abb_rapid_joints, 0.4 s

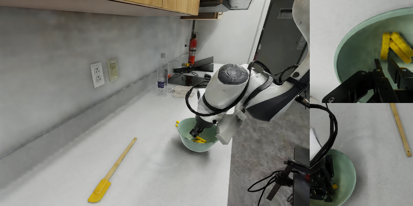R joints -11 20 17 -133 -72 153 73, 549 26 42, 30 -32 -90, 12 95 -30, 17. Camera 362 540 456, 56 -68 -47, -77 -64 1
MoveAbsJ [-11.5,20.0,16.6,-132.9,-71.7,153.0,72.8], vmax, fine, tool0;
g_MoveTo 17.2;

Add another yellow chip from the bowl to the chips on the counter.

MoveAbsJ [-10.9,22.2,15.6,-131.7,-74.3,153.6,74.9], vmax, fine, tool0;
g_MoveTo 17.8;
